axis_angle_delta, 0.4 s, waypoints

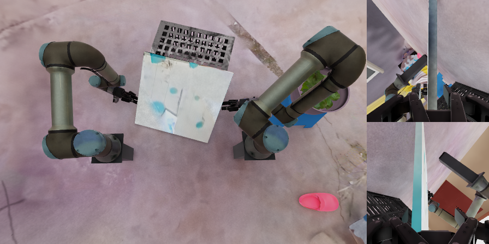R 283 -258 245, 4 97 -25, -63 22 75, 88. L 374 322 137, -42 -90 -13, 65 -20 -73, 46. Camera -140 -5 1465, 25 0 -97, -2 -100 0

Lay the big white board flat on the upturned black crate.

right position: 0.1 0.9 0.0; rotation: 0.74 0.53 0.41 0.2
left position: -0.1 -0.7 0.1; rotation: -0.37 -0.92 -0.10 0.2; gripper: 4.6
